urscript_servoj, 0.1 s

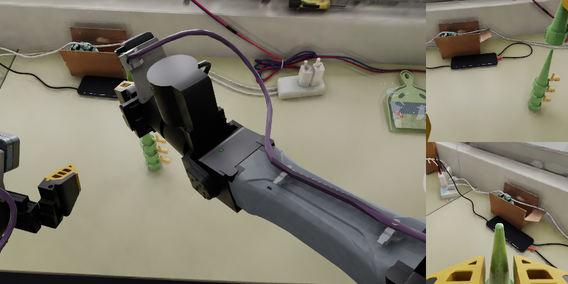R joints 46 96 71 9 4 1, 372 159 264, 71 64 -28, 67 -74 0, 15. L joints 49 39 35 -29 55 28, 237 277 237, 93 -17 -32, -18 -98 1, 93. Camera 1 7 699, 53 4 -84, 8 -100 0
servoj([0.7994, 1.6756, 1.2317, 0.1585, 0.0641, 0.0178]) # right
rq_move(215) # right
servoj([0.8548, 0.6887, 0.6177, -0.5120, 0.9570, 0.4872]) # left
rq_move(0) # left

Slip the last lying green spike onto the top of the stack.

servoj([0.8005, 1.6813, 1.2022, 0.1916, 0.0632, 0.0240]) # right
rq_move(255) # right
